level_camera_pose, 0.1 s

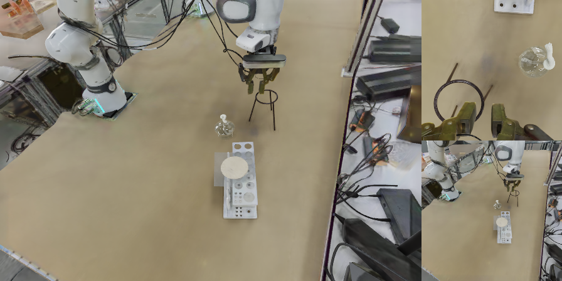R 95 565 715, -8 100 0, -100 -8 2, 20. Camera 724, -9 75 65, 99 12 0
R524641429492600500400492502020

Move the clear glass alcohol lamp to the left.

R516640425493600500400493499048
